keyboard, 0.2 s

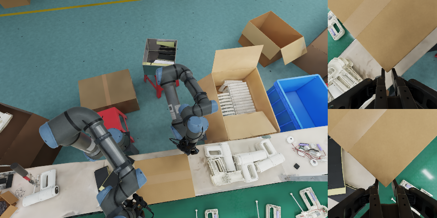R -150 1073 -136, 10 99 12, 79 0 -61, 30. L 151 1075 161, -3 94 -34, -80 18 58, 16. Camera 2049, 0 92 40, 100 0 0

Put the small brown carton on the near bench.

R> a2 r1 s2 z41 L> d2 r1 w2 z41
